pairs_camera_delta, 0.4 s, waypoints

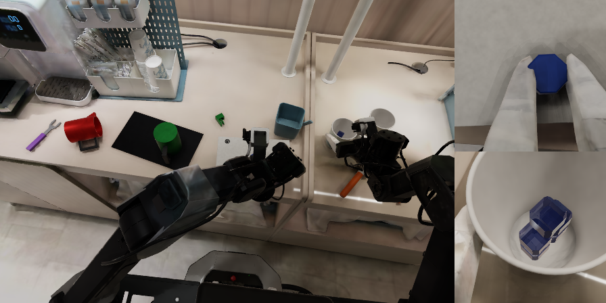R 350 -54 821, -15 -53 84, 98 -16 8, 68. L 73 19 725, 3 -27 96, 100 5 -2, 20. Camera 762, 0 -45 -89

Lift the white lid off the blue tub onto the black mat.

R: position x=-6 y=-8 z=-24 rotation rx=-1.0 ry=-0.2 rz=+0.9 grip=-3 | L: position x=-24 y=-15 z=-37 rotation rx=+1.0 ry=+2.4 rz=+3.5 grip=-20
